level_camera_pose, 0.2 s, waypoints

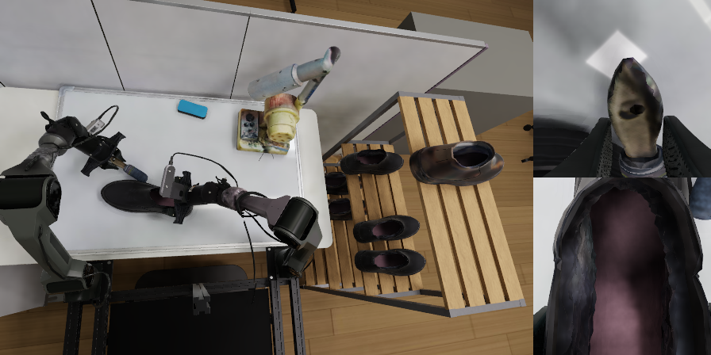R -89 955 211, -62 78 7, 9 -3 100, 74. L -265 993 332, 37 93 -5, 58 -19 79, 26. Camera 1057, 23 93 30, 97 -24 0
R478739303438578507509497600074 L434748333537593495558481579026

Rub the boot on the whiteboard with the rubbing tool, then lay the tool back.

R479739303439579508511499599033 L419748328537593504542479589000
